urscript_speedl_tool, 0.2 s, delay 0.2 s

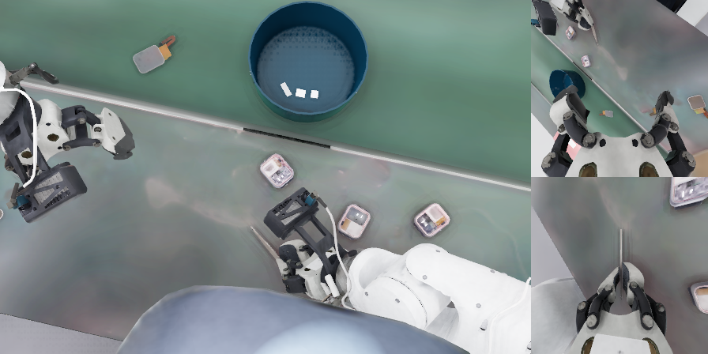R 25 963 68, -61 77 19, 70 41 58, 4. L -217 803 171, 48 82 -30, -84 33 -44, 120. Camera 983, 0 98 20, 100 0 0

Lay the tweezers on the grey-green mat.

speedl(in_tool([-0.004, 0.004, 0.001, -0.01, -0.04, -0.04]), a=5) # right
rq_move(216) # right
speedl(in_tool([0.000, 0.000, 0.000, 0.00, 0.00, 0.00]), a=5) # left
rq_move(0) # left
